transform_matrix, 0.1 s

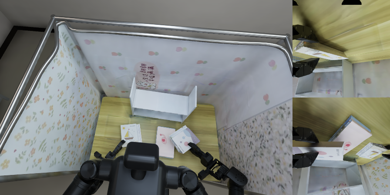R 197 -347 117, 62 59 -51, 51 20 84, 28. L 182 151 43, 79 -46 -41, 36 -21 91, 46. Camera 33 -16 1280, 41 2 -91, 9 -100 2
right matrix: -0.602 0.507 0.617 0.197 0.778 0.200 0.595 -0.347 0.178 0.839 -0.515 0.117; gripper: 0.028
left matrix: 0.502 0.356 0.788 0.182 0.865 -0.212 -0.456 0.151 0.005 0.910 -0.414 0.043; gripper: 0.046

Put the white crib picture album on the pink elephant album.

right matrix: -0.719 0.392 0.574 0.194 0.685 0.258 0.681 -0.324 0.119 0.883 -0.454 0.111; gripper: 0.000
left matrix: 0.554 0.335 0.762 0.181 0.833 -0.223 -0.507 0.127 0.000 0.915 -0.403 0.045; gripper: 0.045
